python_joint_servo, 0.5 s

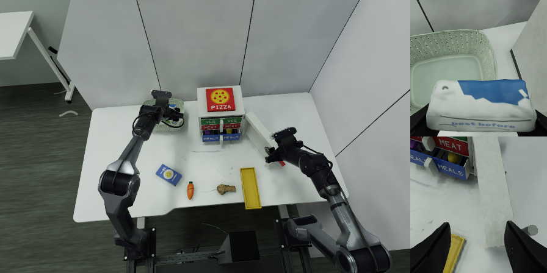R joints 7 59 -43 14 38 -22, 280 -237 229, 63 24 -74, 37 -93 1, 50. L joints -18 108 -93 1 43 -2, 486 163 207, 57 -16 -80, -25 -97 1, 64. Camera -99 32 1038, 48 -1 -88, -7 -100 -2
right.servo_j([0.113, 1.032, -0.755, 0.238, 0.672, -0.389])
right.gripper.move(0.050)
left.servo_j([-0.318, 1.883, -1.621, 0.009, 0.759, -0.035])
left.gripper.move(0.064)

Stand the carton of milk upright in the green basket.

left.servo_j([-0.216, 2.113, -2.031, -0.009, 0.929, 0.001])
left.gripper.move(0.057)
